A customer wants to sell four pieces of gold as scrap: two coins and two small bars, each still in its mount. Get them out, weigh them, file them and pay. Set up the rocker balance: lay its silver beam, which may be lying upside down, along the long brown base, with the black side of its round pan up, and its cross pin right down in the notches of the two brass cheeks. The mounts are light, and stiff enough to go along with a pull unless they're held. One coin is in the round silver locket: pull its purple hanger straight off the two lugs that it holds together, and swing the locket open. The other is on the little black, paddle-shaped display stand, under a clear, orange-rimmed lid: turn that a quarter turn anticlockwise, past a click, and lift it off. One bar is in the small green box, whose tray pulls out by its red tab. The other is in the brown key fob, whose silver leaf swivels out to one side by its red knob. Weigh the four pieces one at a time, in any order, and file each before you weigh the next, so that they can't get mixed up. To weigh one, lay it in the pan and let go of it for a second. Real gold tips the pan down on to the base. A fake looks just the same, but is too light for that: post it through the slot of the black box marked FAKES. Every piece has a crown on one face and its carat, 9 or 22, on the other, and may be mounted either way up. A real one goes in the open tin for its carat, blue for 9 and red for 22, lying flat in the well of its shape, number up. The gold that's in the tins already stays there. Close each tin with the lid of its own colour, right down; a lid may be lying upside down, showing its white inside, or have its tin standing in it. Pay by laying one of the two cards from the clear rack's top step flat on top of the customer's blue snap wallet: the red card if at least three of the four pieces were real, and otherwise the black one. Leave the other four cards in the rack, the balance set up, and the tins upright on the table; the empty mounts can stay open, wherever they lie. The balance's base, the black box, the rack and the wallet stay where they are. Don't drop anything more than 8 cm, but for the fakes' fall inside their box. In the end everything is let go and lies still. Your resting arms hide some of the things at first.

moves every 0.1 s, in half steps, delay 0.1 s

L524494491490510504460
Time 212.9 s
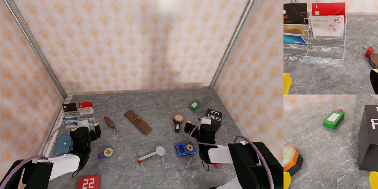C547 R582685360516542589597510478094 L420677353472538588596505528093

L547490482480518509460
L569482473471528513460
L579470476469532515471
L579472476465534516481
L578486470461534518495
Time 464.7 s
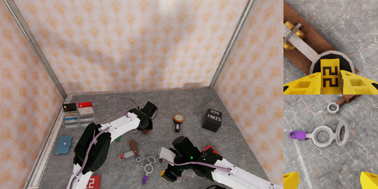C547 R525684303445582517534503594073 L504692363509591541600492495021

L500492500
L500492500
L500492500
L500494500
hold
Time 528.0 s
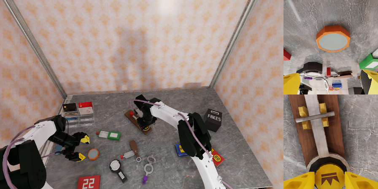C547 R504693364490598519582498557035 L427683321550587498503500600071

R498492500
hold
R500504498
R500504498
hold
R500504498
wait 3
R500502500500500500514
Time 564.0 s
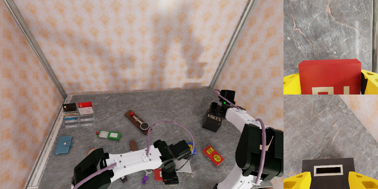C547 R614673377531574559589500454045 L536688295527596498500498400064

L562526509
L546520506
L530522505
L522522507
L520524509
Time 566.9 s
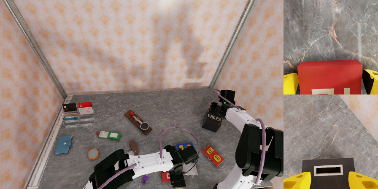C547 R614673377531574559589500454045 L545701296527596499499499400092

R460476466490474494534 L494484500
R440466447484464491518 L492476502
R423468434480454491500 L490470502
R431496439478460495500 L490468502
R429518431470458495500 L488460501
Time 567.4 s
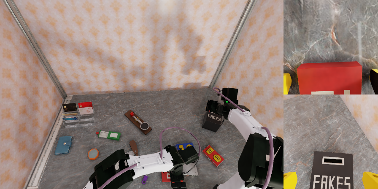C547 R607661372526572564595493469078 L545701296527596499499499400092

R428528424466456494500 L486450501
R435530433470464497500 L486448501
R431522429472460495500 L484424505
R430524425470458495500 L479400511
R439528433472464495500 L481400511
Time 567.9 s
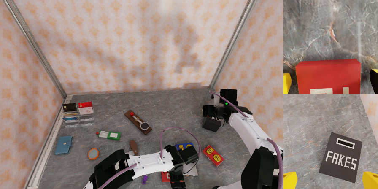C547 R598660363518577561598485490078 L544700296525597498498498400092

R441530435474464497500 L471396531500490496500
R443534435474464497500 L453398554500482496500
R439536431472462495500 L445394571502476494500
R435534429472462495500 L438398581502472492500
R437534429472462495500 L438404579502472492500
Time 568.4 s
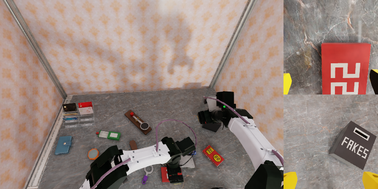C547 R588659355510581557597480512078 L539692305525597500506498400092

R439536427472462495500 L436414575502474494500
R455538440474472497500 L448432550500480496500
R455540438474472497500 L446438547500480496500
R453540436474470497500 L443438553502478496500
R445540429472466495500 L435436565502474494500
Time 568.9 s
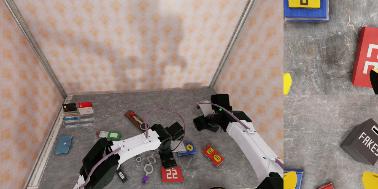C547 R580660348505585552593477530078 L532688318526597504518499402092

R457536440476474497500 L441440551502478496500
R459538438476474497500 L439444551500478496500
R457542434474472495500 L439448551500476496500
R450542425472466493500 L433450561500474496500
R461538438476474495500 L444450549502478496500
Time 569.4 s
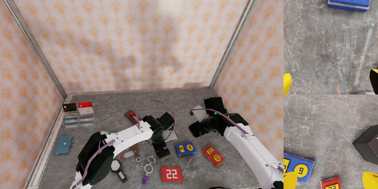C547 R571661342499588547585476547078 L523687331526596507530499405092

R463540432474472493500 L443454551502478496500
R457542426472468491500 L445460551502478496500
R455544426472468491500 L450462550502478496500
R452546418471464489500 L445468555502476496500
R452550414469462486500 L447474558500476496500
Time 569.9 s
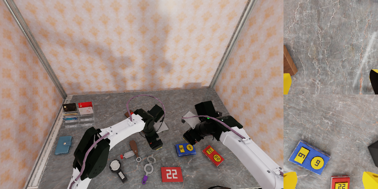C547 R562664334494591540574477564078 L514687341525596510540499409092

R464546422471468487500 L462474542502480496500
R466548420471468485500 L470478537502482496500
R466552416471466485500 L476486531500484496500
R472550423473470485500 L481486527500486496500
R474554421471468483500 L485484525500488496500
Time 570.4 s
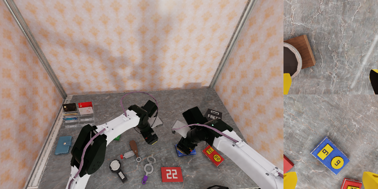C547 R550668324490595530555480581078 L508687347524596512547499412092

R470556420471468481500 L489480519502490496500
R476556425473470481500 L493476514502492496500
R478566423471470479500 L493476512502492496500
R480574423469468476500 L493476512502492496500
R481570427471470477500 L495476512502492496500
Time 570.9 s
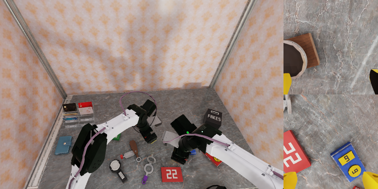C547 R540673315488597521536484592078 L508688348524596512548499412092

R479572429471470477500 L494478510502494496500
R479572431475470479500 L494482506502494496500
R481570433475470479500 L496486500
R485568439477474481500 L498486498
R488560449481478483500 L500486496
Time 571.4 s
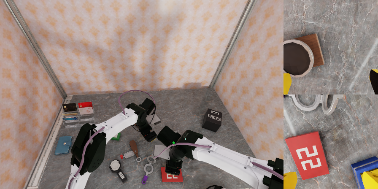C547 R532681306493599511517491598078 L507687350525596513551499414092

R494556452483480485500 L500488496
R500552454483484485500 L500488496
R504546458483486485500 L500490496
R508544460483488485500 L498494496
R510542460483488485500
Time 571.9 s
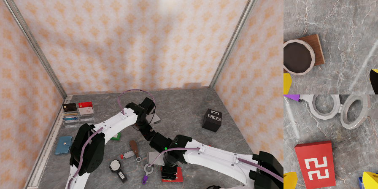C547 R528686303495600508508492599078 L507684350526596515551500414092

R512540461483490487500 L500506498
R512542461483490487500 L500506500
R512542459483490485500 L502504500
R516540461483490485500 L502504500
R520534463483492485500
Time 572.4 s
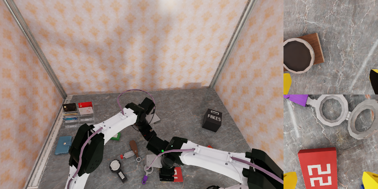C547 R525688301495600507503493600078 L507685349525596514551499414092

R526530467485496487500
R526530467485496487500
R526530467485496487500
R526528467485496485500
R523524473487496487500
R517514479488498489500
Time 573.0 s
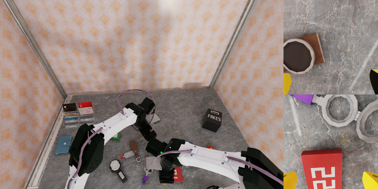C547 R526691299498600503501497600078 L507685349526596515551499414092

R517506485492498494500
R512502491496500496500
R508500494
R504498498
hold
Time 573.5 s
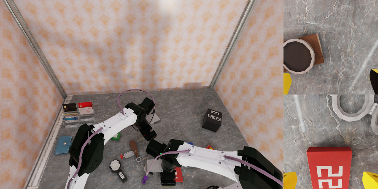C547 R528692297500600500501500600078 L507685349526596515551499414092

hold
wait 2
R498512502502498500500
R498524502
R498524502
R494528506
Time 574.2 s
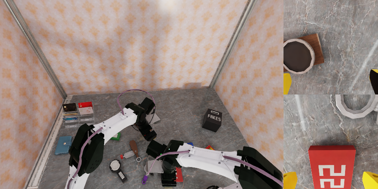C547 R530694296502600499500501600078 L507685349526596515551499414092

R490528510504498504500
R488528509506498504500
R487526511506498504500
R485524511506498504500
R487522513506500504500
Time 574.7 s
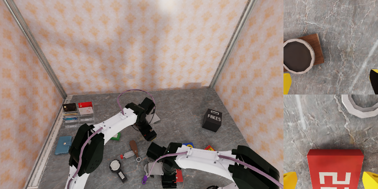C547 R530698295502600499500501600078 L507685349526596515551499414092

R489522512504500504500
R489522512504500504500
R489518512
R489514512
R491510512504500504500
